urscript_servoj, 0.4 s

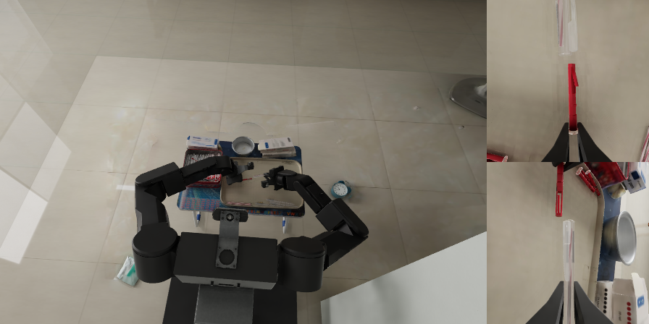R joints -37 39 51 -91 18 40 0, 481 -122 65, 47 64 -61, 68 19 71, 8. L joints 56 -22 -77 81 57 -20 -61, 451 1 54, 9 -38 -92, -97 -23 0, 7. Camera -180 -43 1248, 52 2 -85, 7 -100 1
servoj([-0.6391, 0.6732, 0.8834, -1.5801, 0.3216, 0.7016, 0.0022]) # right
rq_move(234) # right
servoj([0.9758, -0.3887, -1.3360, 1.4086, 0.9945, -0.3473, -1.0671]) # left
rq_move(237) # left

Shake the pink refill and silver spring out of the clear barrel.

servoj([-0.6248, 0.6736, 0.8818, -1.5839, 0.3217, 0.6966, 0.0117]) # right
rq_move(249) # right
servoj([0.9743, -0.3887, -1.3354, 1.4086, 0.9945, -0.3474, -1.0667]) # left
rq_move(251) # left
